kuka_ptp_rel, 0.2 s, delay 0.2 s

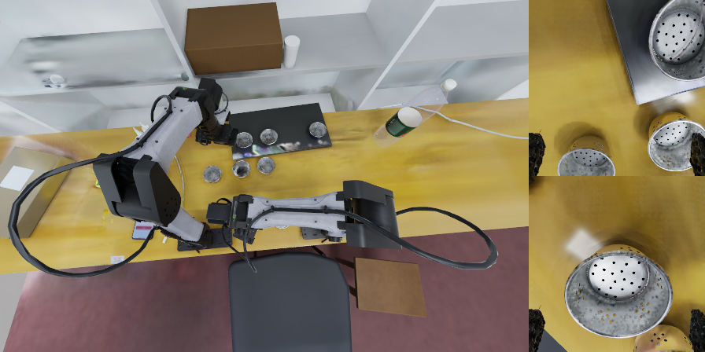R joints 80 95 62 -57 0 19, 46 46 64, -1 -1 -100, 88 -48 0, 93. L joints -15 102 83 -65 0 -1, 342 141 126, 11 -3 -99, -24 -97 0, 94. Camera 0 0 700, 32 -1 -95, -9 -100 -2

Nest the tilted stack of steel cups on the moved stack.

R: PTP_REL {A1 0.08, A2 -0.13, A3 -0.08, A4 -0.02, A5 0.00, A6 0.11}
R: GRIP(93.7)
L: PTP_REL {A1 -0.12, A2 0.04, A3 -0.06, A4 0.00, A5 -0.30, A6 0.18}
L: GRIP(94.0)
